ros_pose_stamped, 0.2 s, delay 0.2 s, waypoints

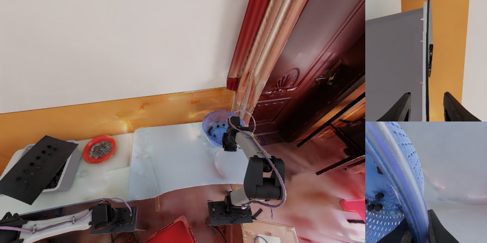R 316 -326 177, 27 -3 -96, -96 11 -27, 10. L 25 746 143, 91 41 -2, 1 2 100, 31. Camera -91 -40 944, 62 -4 -79, -6 -100 0
right_pose: {position: {x: 0.3161, y: -0.3256, z: 0.1773}, orientation: {x: -0.658, y: 0.740, z: -0.101, w: 0.091}}
right_gripper: {position: 0.0101}
left_pose: {position: {x: 0.0254, y: 0.7457, z: 0.1431}, orientation: {x: 0.384, y: 0.602, z: 0.584, w: 0.385}}
left_gripper: {position: 0.0310}

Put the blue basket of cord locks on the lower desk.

right_pose: {position: {x: 0.3073, y: -0.3051, z: 0.1773}, orientation: {x: -0.659, y: 0.738, z: -0.107, w: 0.098}}
right_gripper: {position: 0.0000}
left_pose: {position: {x: 0.0262, y: 0.7453, z: 0.1438}, orientation: {x: 0.387, y: 0.600, z: 0.583, w: 0.387}}
left_gripper: {position: 0.0319}
